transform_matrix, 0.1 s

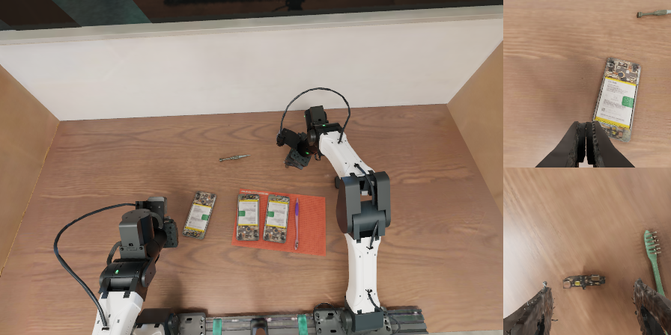R 524 -138 52, 26 35 -90, 88 -47 7, 62. L 266 252 152, 69 1 -73, 1 -100 0, 0. Camera 35 3 873, 48 0 -88, -3 -100 -2
right matrix: 0.392 0.882 0.262 0.524 0.811 -0.466 0.354 -0.138 0.434 0.074 -0.898 0.052; gripper: 0.062
left matrix: 0.728 0.010 0.686 0.266 0.008 -1.000 0.006 0.252 0.686 0.001 -0.728 0.152; gripper: 0.000

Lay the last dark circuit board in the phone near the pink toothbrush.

right matrix: 0.393 0.888 0.239 0.522 0.814 -0.457 0.359 -0.135 0.427 0.053 -0.903 0.038
left matrix: 0.727 0.011 0.687 0.266 0.008 -1.000 0.008 0.252 0.687 -0.001 -0.727 0.152
